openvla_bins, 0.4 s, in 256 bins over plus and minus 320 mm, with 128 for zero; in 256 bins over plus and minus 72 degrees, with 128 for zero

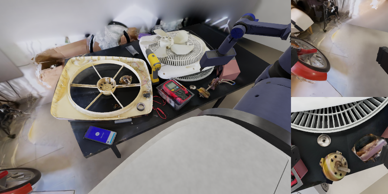R 377 -171 829, 1 33 95, 99 -14 4, 82. L -729 340 606, -55 -16 82, 73 -56 38, 82. Base. Head -43 53. Camera 739, 0 -60 -80

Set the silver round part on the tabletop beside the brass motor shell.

134 130 105 127 124 130 251 128 128 128 128 128 128 255 128 128 128 128 128
